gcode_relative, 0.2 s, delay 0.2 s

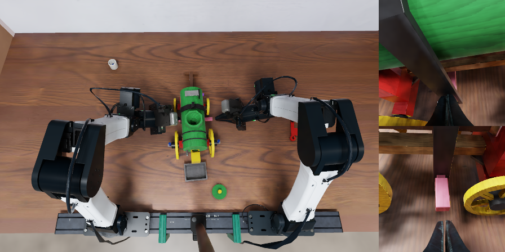R 352 -78 41, 2 87 -49, 100 0 3, 0. L 342 76 65, 21 -84 -51, -96 -7 -28, 0. Camera 56 27 794, 34 0 -94, 0 -100 0

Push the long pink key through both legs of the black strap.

T1 G91 G1 X-0.5 Y0.6 Z0.6
